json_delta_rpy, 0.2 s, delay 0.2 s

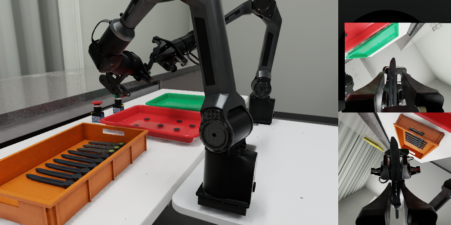R 304 -33 235, 28 93 -23, -84 12 -54, 12. L 334 -2 195, 8 -95 -31, 83 -11 54, 31. Camera -89 745 293, 39 -88 -27, -91 -41 0

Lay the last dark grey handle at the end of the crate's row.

{"right": {"grip": 0.04}, "left": {"position": {"x": 0.0, "y": -0.6, "z": -0.4}, "grip": 0.33}}
